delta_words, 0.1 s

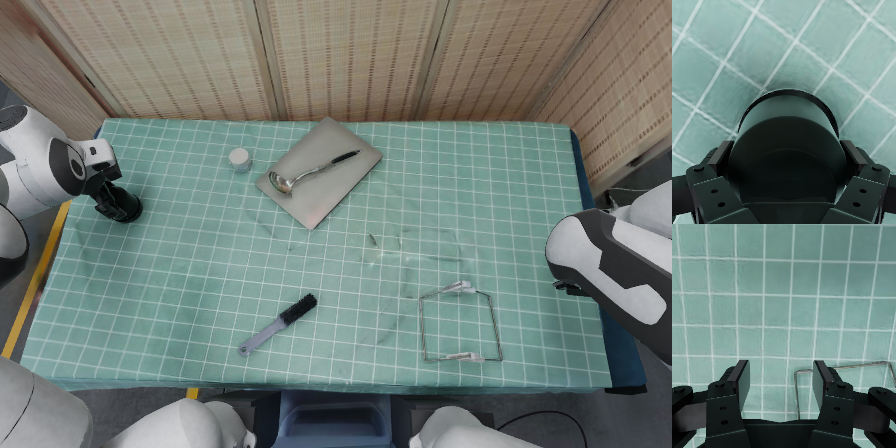R 431 692 179, 0 100 -1, -8 -1 -100, 44. L -569 823 397, 0 100 -1, 47 -1 -88, 70. Camera 874, -1 93 37, 100 1 0

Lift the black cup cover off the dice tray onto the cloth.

R open 1 L right 9 up 34 near 10 tipaway 0 close 23
